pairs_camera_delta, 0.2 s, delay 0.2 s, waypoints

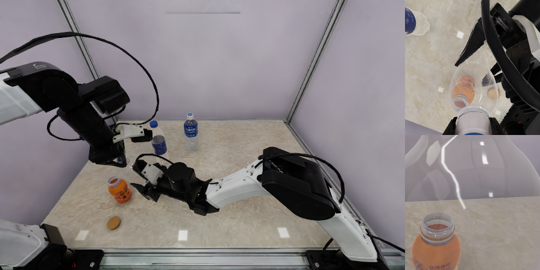R -216 143 514, -93 -16 33, 34 -72 61, 59. L -234 71 437, 11 67 73, 39 65 -65, 29. Camera 574, 0 -76 -65

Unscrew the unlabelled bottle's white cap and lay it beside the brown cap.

R: position x=+0 y=+12 z=+6 rotation rx=-6.1 ry=-4.8 rz=+4.9 grip=-16 | L: position x=-1 y=-30 z=-29 rotation rx=+1.9 ry=-7.4 rz=-14.4 grip=-13
